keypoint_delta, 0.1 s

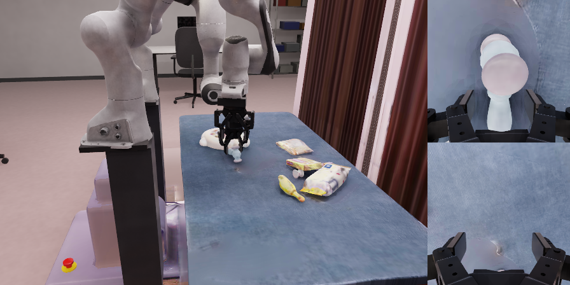R 70 419 1086, 0 100 0, -98 0 19, 70. L 82 567 1305, 0 100 0, -96 0 -27, 52. Camera 603, 0 38 93, 100 0 0

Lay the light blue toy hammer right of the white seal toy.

R500500500504500499496500501 L499471500495499499504499501
